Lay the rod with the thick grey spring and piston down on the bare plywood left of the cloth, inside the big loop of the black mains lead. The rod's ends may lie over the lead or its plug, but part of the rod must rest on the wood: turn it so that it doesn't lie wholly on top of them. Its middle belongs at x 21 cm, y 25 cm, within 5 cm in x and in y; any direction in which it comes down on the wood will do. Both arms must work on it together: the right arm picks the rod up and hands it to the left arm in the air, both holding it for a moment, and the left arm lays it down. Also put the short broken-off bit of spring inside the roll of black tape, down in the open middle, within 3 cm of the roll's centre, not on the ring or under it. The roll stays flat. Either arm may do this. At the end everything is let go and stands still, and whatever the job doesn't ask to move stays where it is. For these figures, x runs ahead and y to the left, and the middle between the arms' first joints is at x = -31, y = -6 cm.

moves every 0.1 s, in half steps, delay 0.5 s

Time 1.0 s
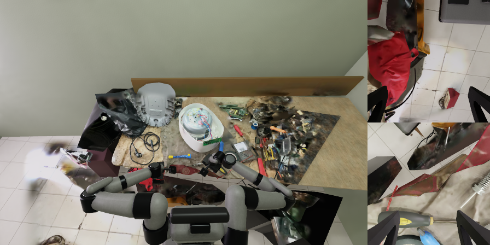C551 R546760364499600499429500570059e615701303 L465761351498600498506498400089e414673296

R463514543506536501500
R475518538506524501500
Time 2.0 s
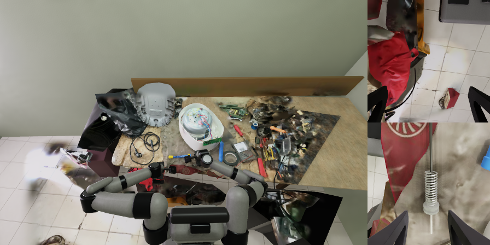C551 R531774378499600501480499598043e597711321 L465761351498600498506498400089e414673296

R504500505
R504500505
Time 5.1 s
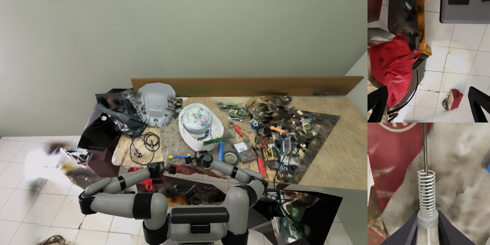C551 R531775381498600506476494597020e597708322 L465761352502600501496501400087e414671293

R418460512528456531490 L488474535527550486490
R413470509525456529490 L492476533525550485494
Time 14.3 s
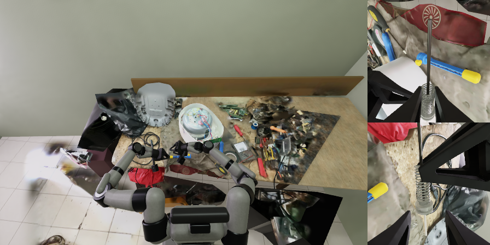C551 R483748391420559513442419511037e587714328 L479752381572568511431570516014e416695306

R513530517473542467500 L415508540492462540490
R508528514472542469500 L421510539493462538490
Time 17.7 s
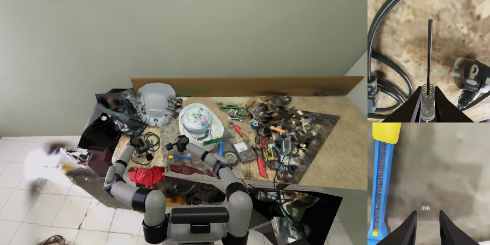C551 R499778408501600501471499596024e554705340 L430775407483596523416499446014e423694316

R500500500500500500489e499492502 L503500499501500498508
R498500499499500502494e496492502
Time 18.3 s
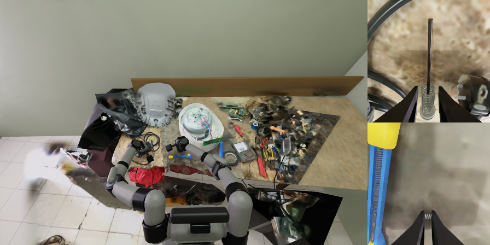C551 R499781408501600502470499595007e553705340 L430780407484596523415499447022e424697317

L504500500
hold
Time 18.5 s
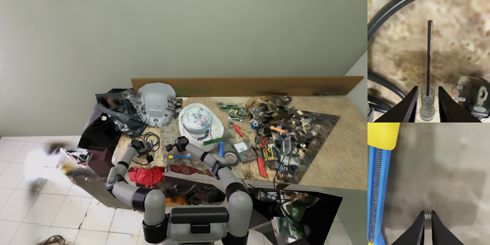C551 R499781408501600502470499595007e553705340 L430780407484596523415499447022e424697317

hold
hold
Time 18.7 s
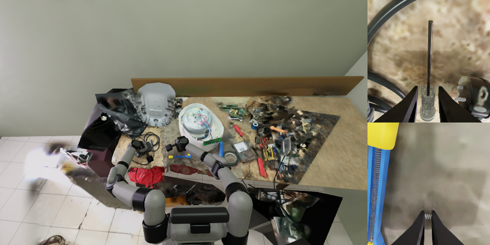C551 R499781408501600501470499596007e552705340 L430780407484596523415499447022e424697317

hold
hold
hold
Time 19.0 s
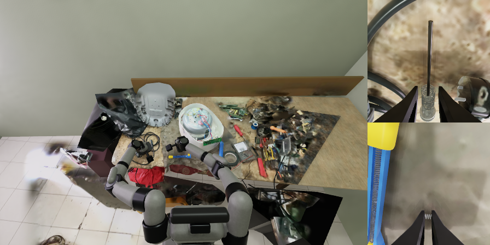C551 R498781408501600501470499596007e552705340 L430780407484596523415499447022e424697317

R500490500 L501492498
R500480500 L503484495
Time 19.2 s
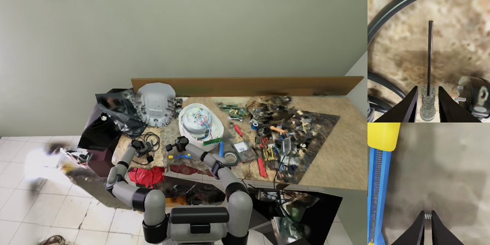C551 R498781408500600501470499596007e552705340 L431780407484596524415499447022e424697317

R502454497 L502460489
R505430499 L500442484
R520434475 L499424474
R536452452 L501416463
R562480420502500497494 L499426448
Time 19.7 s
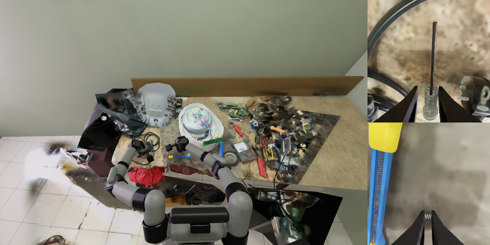C551 R498780407500600500471500596007e553704340 L432779407486596524415500447022e424697316

R578494405e607468473 L495436443
R596500406e612462465 L492454458
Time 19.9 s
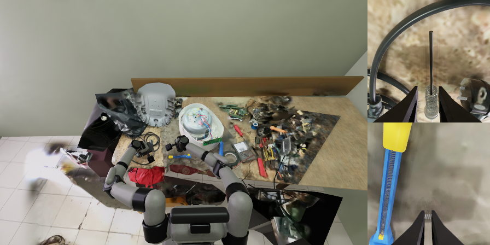C551 R498776407500600499471501596007e555703340 L434777404487596523415501448022e422695315

R611494424 L491468476
R628488458505504496494 L489482491
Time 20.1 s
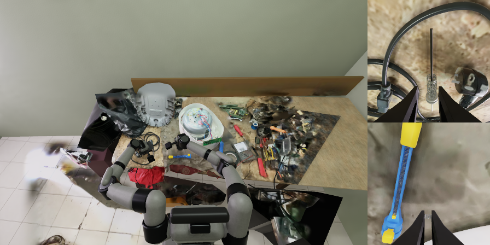C551 R498768404499600501470499595007e561700340 L435769402487596524415501448022e419690311

R636498467501502494494 L497492493
R641502482501502494494 L496494500
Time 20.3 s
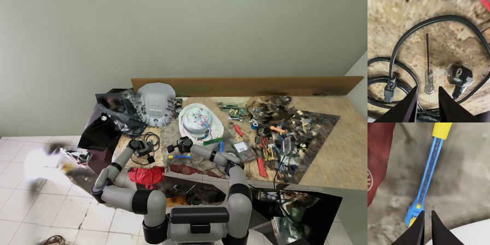C551 R505767390499600500470500595007e573697337 L437762395487596524415501448022e416682305

R641500494 L497494501
R638500503 L496494502
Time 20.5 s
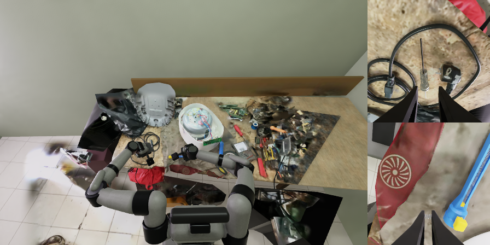C551 R515767382499600500469500595007e584694333 L436759392486596524415501447022e415679303

R637496512504502498494 L495494501
R635500520 L497496501
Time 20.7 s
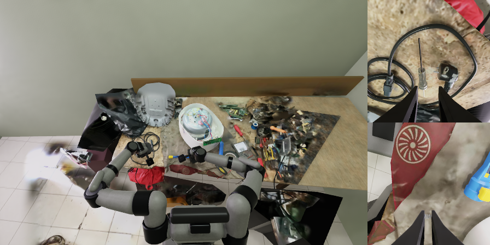C551 R524766379500600500470500595007e592692329 L436758391486596524415501448022e414679302

R632502528502502497494
R628500547 L497498501
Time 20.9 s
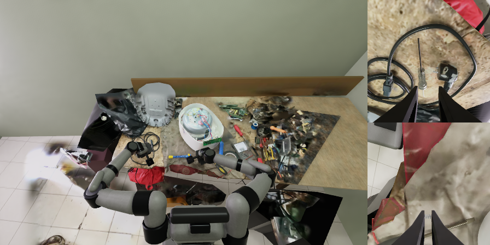C551 R538767378503600500470501595007e600688323 L436758391486596524415501448022e414678302

R620500553e514510488 L497498501
R596510546501502498494e508522498 L497498501
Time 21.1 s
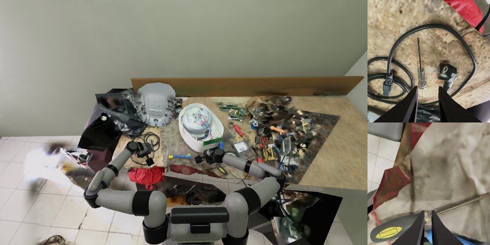C551 R551766379503600501470500595007e606684317 L436758391486596524415500447022e414678302

R576526529 L497498501
R546534509 L496498500
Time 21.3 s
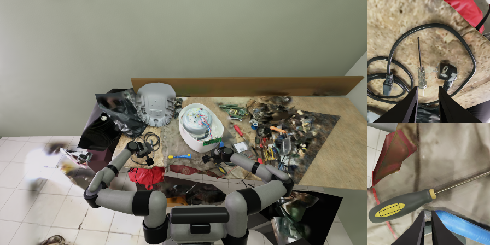C551 R564766381503600501469500595007e610681312 L436758391486596524415500447022e414678302

R524528507 L497498501
R502510508
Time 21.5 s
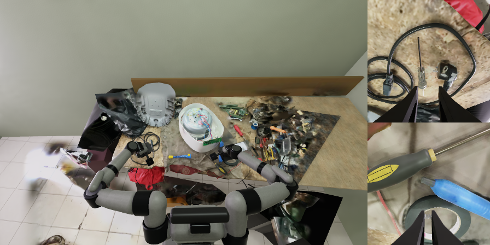C551 R579765388504600503470498596007e612680309 L436758391486596524415500447022e414678302

R497500510
R501500505
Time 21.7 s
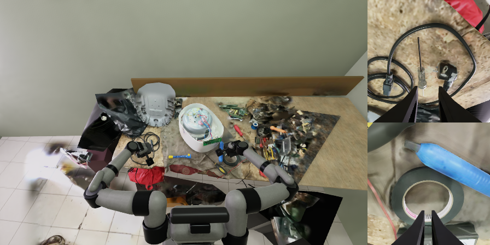C551 R585765391504600504471498596007e612682309 L436758391486596524415500447022e414678302

R501498505
R502498504
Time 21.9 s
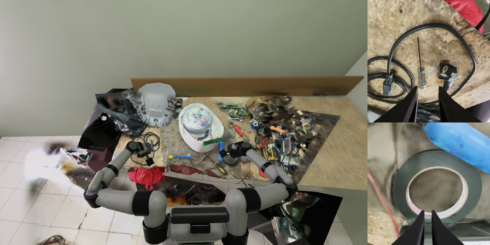C551 R591770391505600501472501596007e612684310 L436758391486596524415500447022e414678302

R501498505
R501500505
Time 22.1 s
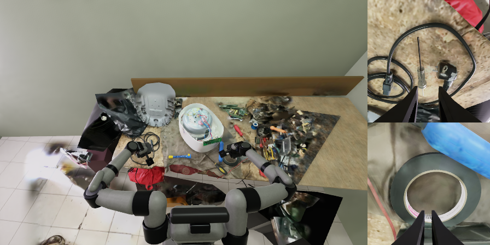C551 R590770391505600501471500596007e612684310 L436758391486596524415500447022e414678302

R501500505
R502500504
R501498505
R502498504
R502498504
R501500505
R501500505
R501498505
R501498505
R501498505
R502498504
R501498505
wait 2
R493512508
R487524513
R485540510
R491548504
R497538501
R500526500
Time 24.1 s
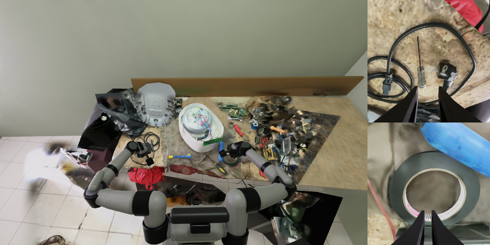C551 R591770392505600502471500596007e612685310 L436758392485596524415500447022e414678302

R500510504501498498515
R500502504501498498515
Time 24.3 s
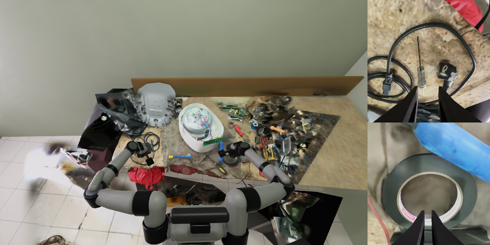C551 R589774393505600502471500596007e611687312 L436758392485596524415500447022e414678302

R499500502500500500512
hold
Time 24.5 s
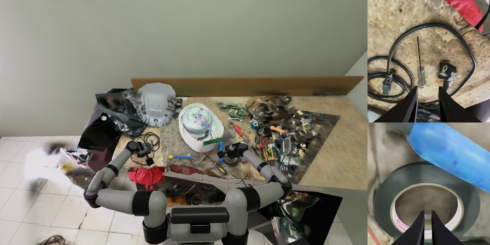C551 R589777393505600502471500596007e610689313 L436758392485596524415500447022e414678302

hold
hold
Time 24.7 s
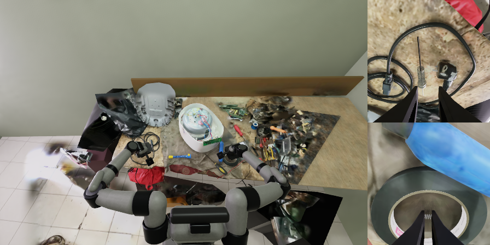C551 R589779393505600502471500596008e610690313 L436758392485596524415500447022e414678302

hold
R500488500
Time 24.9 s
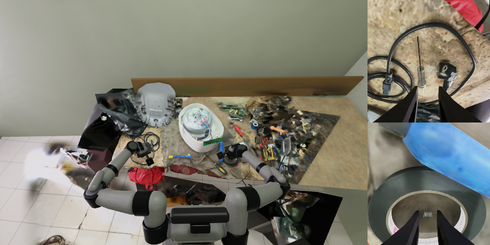C551 R589780393506600502471500596019e610691313 L436758392485596524415500447022e414678302

R498478499
R499450495
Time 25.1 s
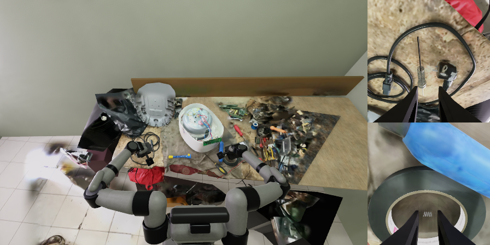C551 R589780394506600502471500596020e610691313 L436758392485596524415500447022e414678302

R500428488
R507412481
R509414470
R506442466
R507462476
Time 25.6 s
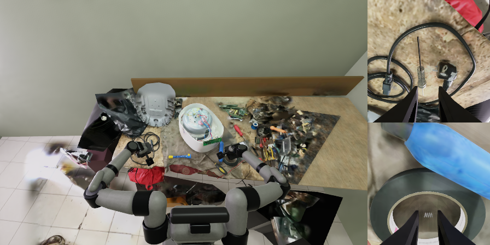C551 R588778393505600501470500596020e610690313 L436758392485596524415500447022e414678302

R505486484
R501498487
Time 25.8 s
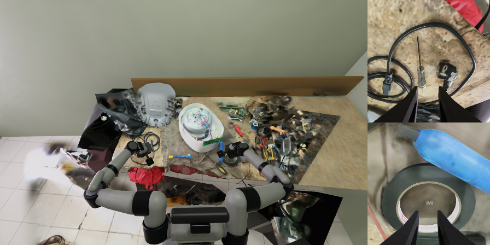C551 R588770392504600502470499595020e612685311 L436758392485596524415500447022e414678302

R499502490
R498502492
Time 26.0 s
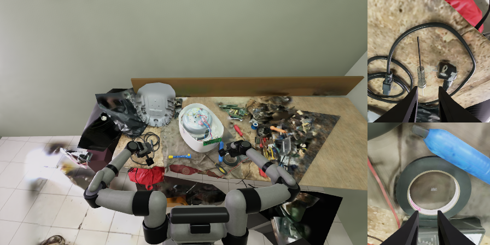C551 R588762390505600503470499595020e613680308 L436758392485596524415500447022e414678302

R500500493
R500500493
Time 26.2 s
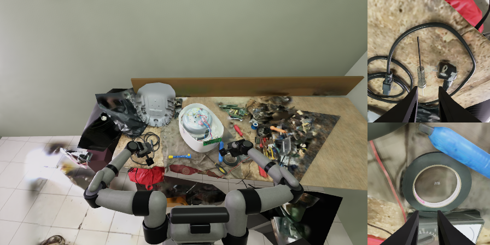C551 R589759389505600503470499596020e614677306 L436758392485596524415500447022e414678302

R500500493
R500500493
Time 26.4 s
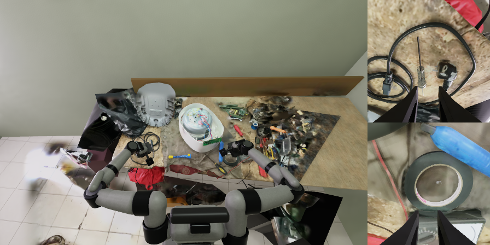C551 R589759388505600503470499596020e614677306 L436758392485596524415500447022e414678302

R499500495
R500502496
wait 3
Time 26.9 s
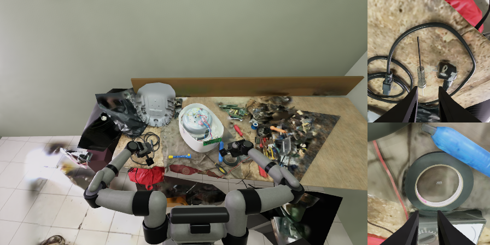C551 R589759388505600502470499596020e614677305 L436758392485596524415500447022e414678302

hold
hold
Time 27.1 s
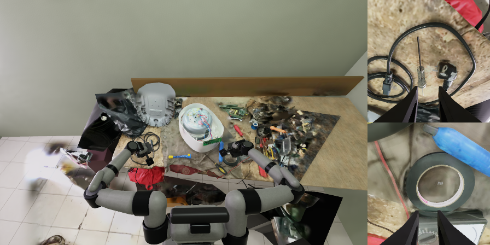C551 R589759388505600502470500596020e614677305 L436758392485596524415500447022e414678302

hold
hold
